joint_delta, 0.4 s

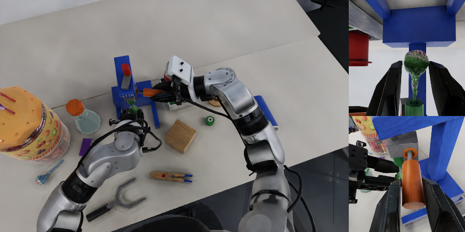R joints -59 -42 10 14 31 46 59, 373 -73 164, 37 85 -36, 89 -44 -13, 20. L joints -66 30 -45 -5 90 -41 -61, 375 -7 103, 78 -22 -59, 29 96 2, 26. Camera 90 -20 680, 37 -14 -92, -35 -94 0

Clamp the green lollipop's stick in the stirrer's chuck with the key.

R571446466444502455517480 L498498501499498494493517
